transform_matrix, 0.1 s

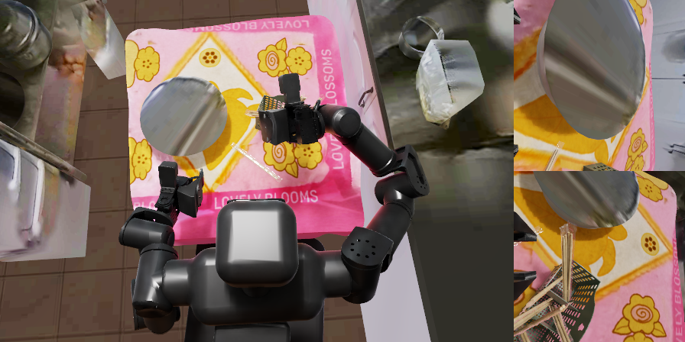R 466 -70 244, 48 33 -81, 25 -94 -23, 28. L 365 220 120, 82 -13 -56, -15 -99 1, 105. Camera -4 -8 1244, 29 0 -96, -5 -100 -1
right matrix: 0.841 0.252 0.478 0.466 0.095 -0.940 0.328 -0.070 0.532 -0.231 -0.815 0.244; gripper: 0.028
left matrix: 0.558 -0.155 0.815 0.365 -0.081 -0.988 -0.132 0.220 0.826 0.008 -0.564 0.120; gripper: 0.105

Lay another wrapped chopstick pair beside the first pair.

right matrix: 0.836 0.174 0.520 0.475 0.004 -0.950 0.312 -0.107 0.548 -0.259 -0.795 0.257; gripper: 0.029
